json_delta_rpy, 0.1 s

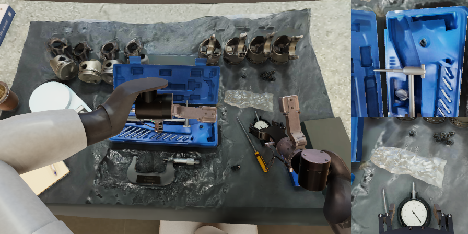R 417 -109 40, 68 15 -72, 21 -98 0, 71. L 414 233 50, 24 2 -97, -97 -3 -24, 15. Camera 146 163 767, 36 3 -93, 7 -100 0

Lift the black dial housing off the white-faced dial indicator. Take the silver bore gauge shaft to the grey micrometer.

{"right": {"position": {"x": -0.3, "y": 0.5, "z": -1.8}, "rotation": {"roll": 0.1, "pitch": 0.1, "yaw": 0.0}}, "left": {"position": {"x": 0.2, "y": 0.2, "z": -3.1}, "grip": 0.20}}
